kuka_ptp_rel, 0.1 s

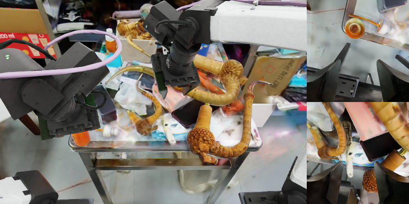R joints 47 102 87 -56 14 33, 277 -28 129, 40 6 -91, 19 -98 2, 56. L joints -44 51 47 -66 -29 -52, 156 217 134, 55 14 -82, 23 -97 -1, 63. Camera -148 60 556, 67 -5 -74, -5 -100 3

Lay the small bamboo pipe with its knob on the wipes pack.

R: PTP_REL {A1 0.14, A2 0.52, A3 0.18, A4 0.47, A5 -0.04, A6 -0.41}
R: GRIP(55.6)
L: GRIP(63.7)
